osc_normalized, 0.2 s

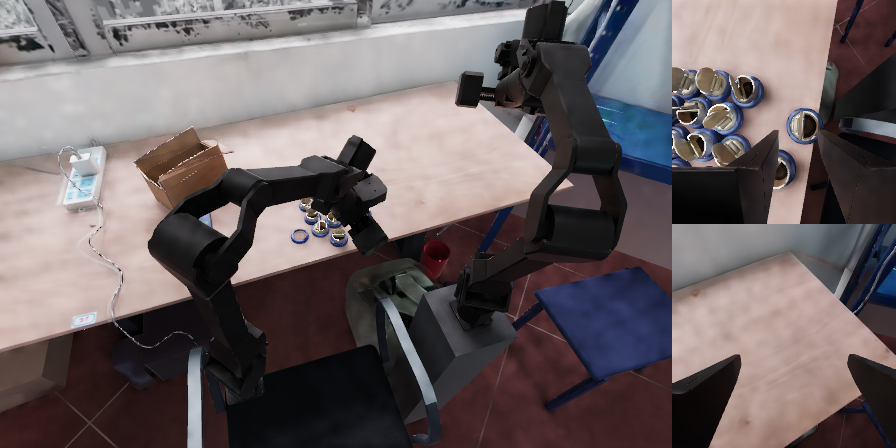R 315 -387 270, 68 -32 -66, -44 -90 -2, 86. L 237 -70 71, 23 -40 -89, -96 -23 -14, 31. Camera -214 121 658, 61 -18 -77, -29 -96 0

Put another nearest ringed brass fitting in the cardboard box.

[0.000, 0.000, 0.000, 0.000, 0.000, 0.000, -1.00, -0.009, -0.006, -0.009, -0.006, -0.004, -0.023, 0.29]
